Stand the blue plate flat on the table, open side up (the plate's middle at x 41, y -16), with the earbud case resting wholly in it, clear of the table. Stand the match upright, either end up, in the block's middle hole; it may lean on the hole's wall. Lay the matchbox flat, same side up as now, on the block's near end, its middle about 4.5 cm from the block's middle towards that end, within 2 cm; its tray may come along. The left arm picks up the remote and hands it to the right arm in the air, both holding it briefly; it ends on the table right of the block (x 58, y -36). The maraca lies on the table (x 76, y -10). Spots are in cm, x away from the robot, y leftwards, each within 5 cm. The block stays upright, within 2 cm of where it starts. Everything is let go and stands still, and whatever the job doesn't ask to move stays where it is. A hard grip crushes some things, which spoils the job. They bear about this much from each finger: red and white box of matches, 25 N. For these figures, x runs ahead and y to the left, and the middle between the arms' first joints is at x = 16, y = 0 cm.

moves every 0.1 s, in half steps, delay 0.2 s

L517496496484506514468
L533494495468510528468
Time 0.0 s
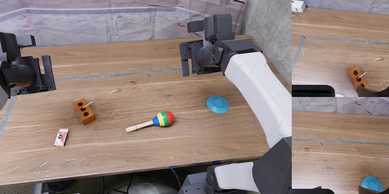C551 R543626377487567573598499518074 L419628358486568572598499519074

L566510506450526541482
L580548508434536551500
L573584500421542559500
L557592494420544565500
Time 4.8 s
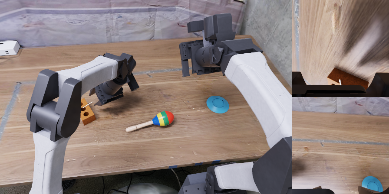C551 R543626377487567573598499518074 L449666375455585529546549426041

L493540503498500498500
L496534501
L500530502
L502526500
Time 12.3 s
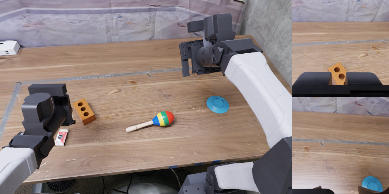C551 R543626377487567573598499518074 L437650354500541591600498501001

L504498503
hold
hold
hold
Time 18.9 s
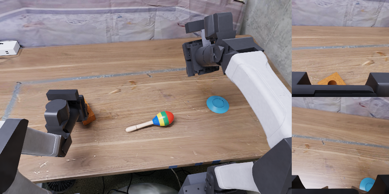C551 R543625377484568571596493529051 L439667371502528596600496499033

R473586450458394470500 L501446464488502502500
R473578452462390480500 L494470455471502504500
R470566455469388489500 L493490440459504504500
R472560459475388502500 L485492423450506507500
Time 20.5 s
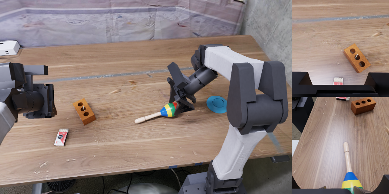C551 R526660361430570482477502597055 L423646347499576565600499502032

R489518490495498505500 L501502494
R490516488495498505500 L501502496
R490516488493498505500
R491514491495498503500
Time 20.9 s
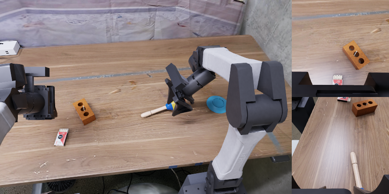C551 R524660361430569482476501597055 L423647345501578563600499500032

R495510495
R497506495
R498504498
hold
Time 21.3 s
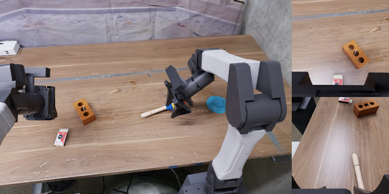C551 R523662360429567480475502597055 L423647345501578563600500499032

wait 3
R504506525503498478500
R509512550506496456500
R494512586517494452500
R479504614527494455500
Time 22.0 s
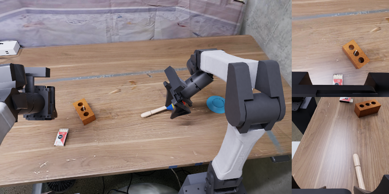C551 R522663360431569478473503596055 L423647345501578563600500499032

R487522589523500467500
R500542559514504476500
R511554522505508480500
R510556503500508484500
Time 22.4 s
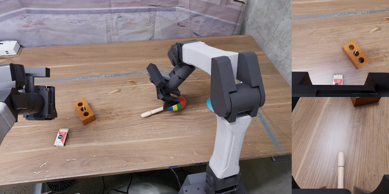C551 R517667372444581480466499594055 L423647345501578563600500499032

R507546495498506488500
R502532498499506490500
R503518507501506492500
R507512507501506492500
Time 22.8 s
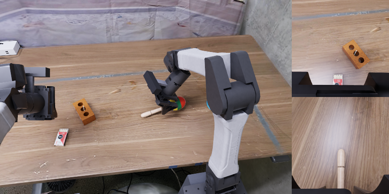C551 R516674371448583480466502594055 L423647345501578563600500499032

R509508505501506492500
R512508504499506492500
R512506502499506492500
R512504502499504492500
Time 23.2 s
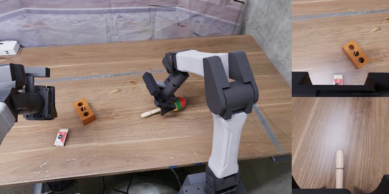C551 R515676372448583481467501594055 L423647345501578563600500499032

R512504502499504492500
R510504501499504492500
R508504501501504494500
R504502501
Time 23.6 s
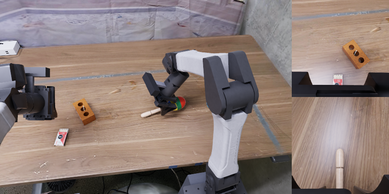C551 R516676372449584481467501594055 L423647345501578563600500499032

hold
hold
hold
hold
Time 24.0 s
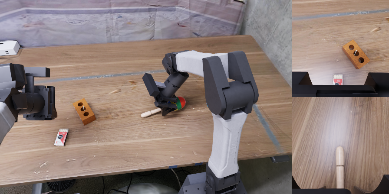C551 R517677372451585482469503595055 L423647345501578563600500499032

hold
hold
R498496500
R498496502
R498496502
R500496502
R500496502
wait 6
R500496502500500502492
R500496502500500502492
R500496502500500502483
R500496502500500502483
R500496502500500502483
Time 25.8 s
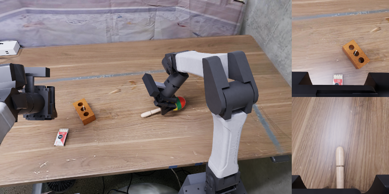C551 R517677372451585482469503595044 L423647345501578563600500499032

R500496500500500502486
R498498500500500500484
R498498500500498500490
R498498500500500500495
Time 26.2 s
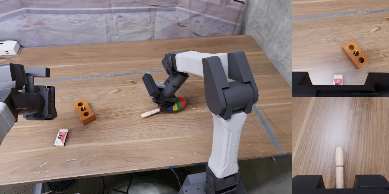C551 R517677372451585482469503595013 L423647345501578563600500499032

R500498502500500500495
R499450508506504503495
R498402514510508503490
R485392550514516502490
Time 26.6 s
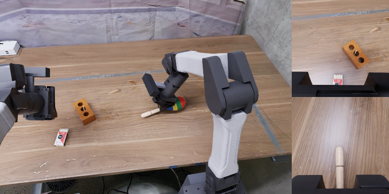C551 R517677372451585482469503595013 L423647345501578563600500499032

R472398581514522500490
R461422614518530501490
R455450629518536499490
R450488634515540496490
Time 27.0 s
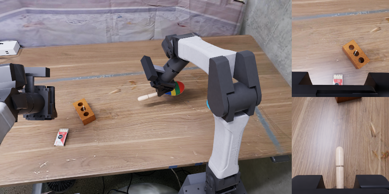C551 R513659384446584496475489596013 L423647345501578563600500499032

R446506646519542495490
R443520657525542496490
R442528663529542498490
R443546657528536500490
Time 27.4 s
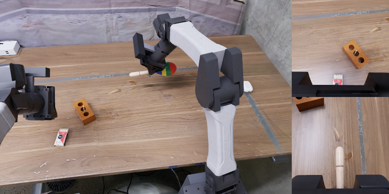C551 R505652405445583513491478597013 L423647345501578563600500499032

R444560651528532502490
R463586604516524498490
R479604562507518495490
R493598523499514494490
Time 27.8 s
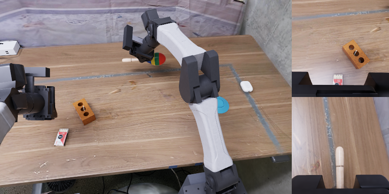C551 R495657427447579532504465594013 L423647345501578563600500499032

R499590510499510494490
R499582504497508493490
R498570502497506493490
R495552503501506496490
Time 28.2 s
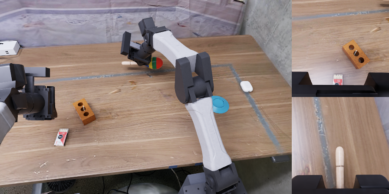C551 R495668431449579534508465593013 L423647345501578563600500499032

R495550503501506496490
R498550498497504495490
R498538502499504496490
R495532503501504496490
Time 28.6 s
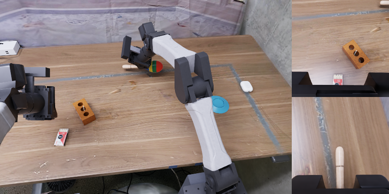C551 R495671431450579534509465593013 L423647345501578563600500499032

R495532503501504496490
R496534501499504496490
R496534501499504496490
R498534500499504496490
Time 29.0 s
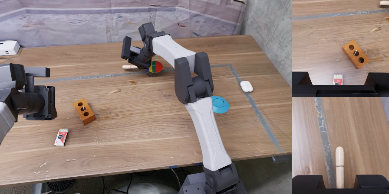C551 R495672431450579534509465593013 L423647345501578563600500499032

R501532496497504495490
R503526496
R502512500
hold
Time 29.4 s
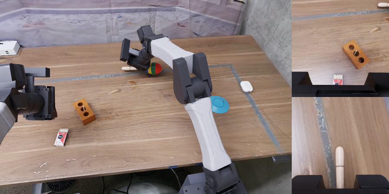C551 R494675431451580535509465593013 L423647345501578563600500499032

R502494502
R500494502
R500494502
R500494502
R500494502
R500494502
R500494502
R500494502
R500494502
R500494502
R500494502
R500494502
R502494502
R502496500
hold
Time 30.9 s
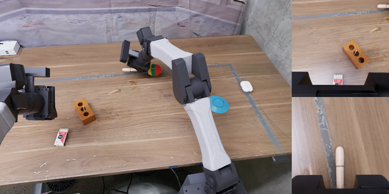C551 R494676431452581535510466593013 L423647345501578563600500499032

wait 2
R502498498500500500538
R502498498500500500538
R502498498500500500532
R502500498500500500510
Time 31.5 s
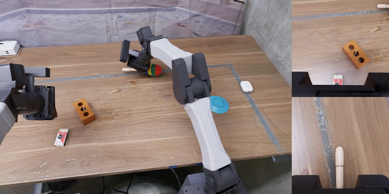C551 R494676431452580535510465593028 L423647345501578563600500499032

hold
hold
hold
hold
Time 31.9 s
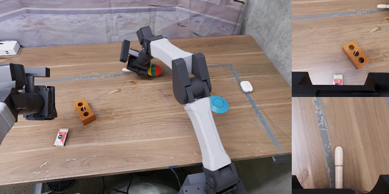C551 R494676431452580535510465593050 L423647345501578563600500499032

hold
R507446491502500500500
R514394484506500503500
R526362473503506505500
R535338467503510505500
R564346447493520503500
R594372425480530501500
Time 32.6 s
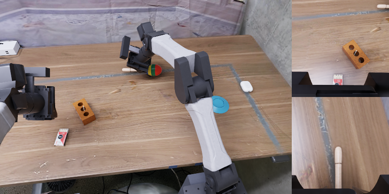C551 R495667429452580536510465593050 L423647345501578563600500499032

R620386412474538500500
R633394404471544502500
R638406397469546502500
R637416395469546502500
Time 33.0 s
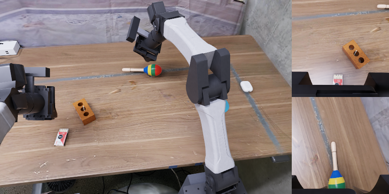C551 R504647423453579539520466592050 L423647345501578563600500499032

R641434395471548502500
R643450395471548504500
R648476398473548504500
R651492405475548504500
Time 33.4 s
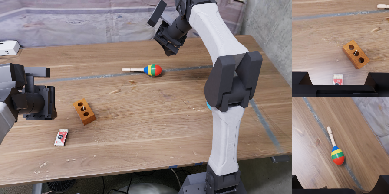C551 R525631412460581543542474587050 L423647345501578563600500499032

R649522408477546503500
R643540418479546503500
R631568430483544504500
R627580450490542503500
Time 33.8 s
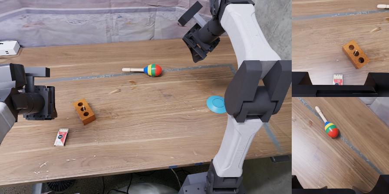C551 R554630397472586542566485574050 L423647345501578563600500499032

R603612471488538502500
R587632488486534502500
R545622513490522503500
R513612532492514503500
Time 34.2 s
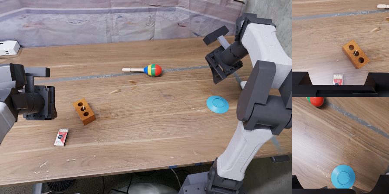C551 R574647384479591535581497558050 L423647345501578563600500499032

R496586540496506501500
R491562535498504500500
R490534527
R491522521
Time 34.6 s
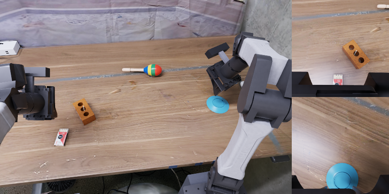C551 R577663385480593530585502552050 L423647345501578563600500499032

R494518513
R497518508
R495518505
R495520505
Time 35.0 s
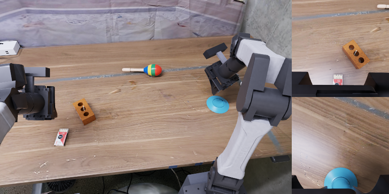C551 R577664387480593532586500552050 L423647345501578563600500499032

R495518503
R495510503
hold
hold
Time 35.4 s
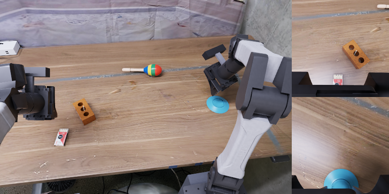C551 R576666387480593530586501552050 L423647345501578563600500499032

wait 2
R499504504
R499508508
R497514510
R494516511
R494516511
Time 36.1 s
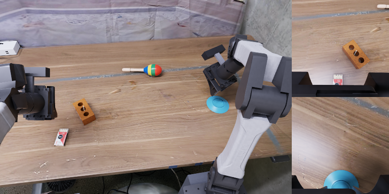C551 R576667388480593530586501551050 L423647345501578563600500499032

R496516512
R497514510
R497514510
R497516510
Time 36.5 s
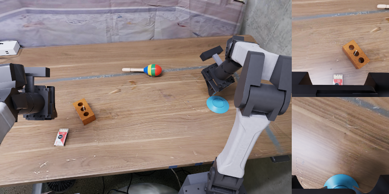C551 R575670390480593530586501552050 L423647345501578563600500499032

R497516510
R495518509
R495518509
R495518509
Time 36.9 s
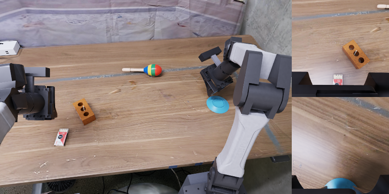C551 R575671391480593530586501552050 L423647345501578563600500499032

R497516510
R497518510
R497518510
R495516509
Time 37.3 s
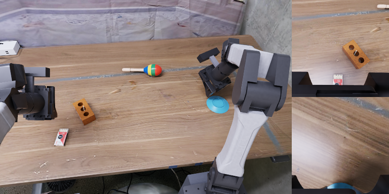C551 R574674393480593530586501552050 L423647345501578563600500499032

R494516511
R496514512500502500500
R496516512
R496514512
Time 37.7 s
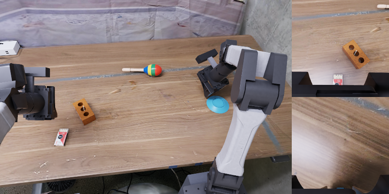C551 R573677394480593530586502552050 L423647345501578563600500499032

R496512514
R498512516
R497514518
R500500500500500500500
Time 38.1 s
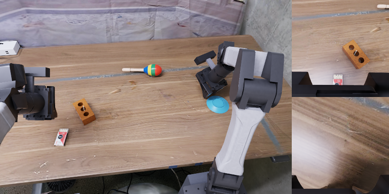C551 R572679394481594529586502551050 L423647345501578563600500499032

hold
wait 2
R515502482504496501500
R532504462506492501500
R546506434506492503500
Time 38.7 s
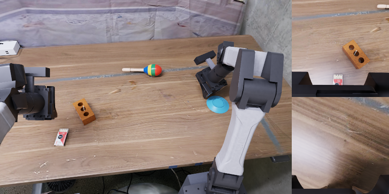C551 R572679394481594529586501550050 L423647345501578563600500499032

R558506407500492502500
R568506383490494499500
R500500500500500500500
R500500500500500500500
